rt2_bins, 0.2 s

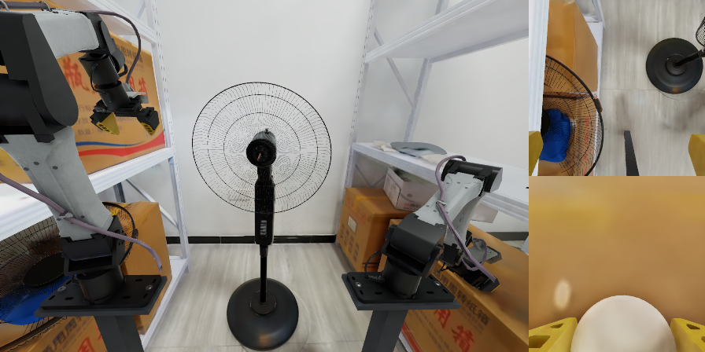R 176 -761 603, -3 -85 -52, -100 2 4, 56. L 275 361 1066, 47 1 -88, 1 -100 0, 94. Camera -308 -4 1127, 95 -3 -32, -3 -100 2

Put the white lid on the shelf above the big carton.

0 128 128 127 128 127 127 117 128 128 128 128 128 128 0
